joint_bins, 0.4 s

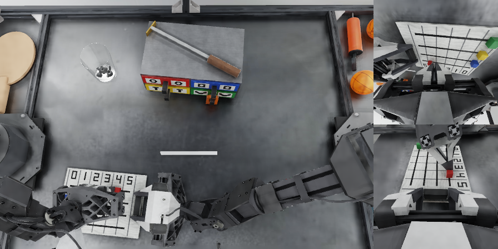R joints 19 37 11 -127 26 141, -126 124 19, 7 86 -50, 100 -8 1, 43. L joints -35 2 46 33 45 35, -92 187 21, 31 -25 -92, 10 97 -23, 0. Camera -127 -1 688, 29 1 -96, 0 -100 -1

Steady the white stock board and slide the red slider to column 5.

128 128 128 128 128 128 0 130 132 124 133 126 124 0
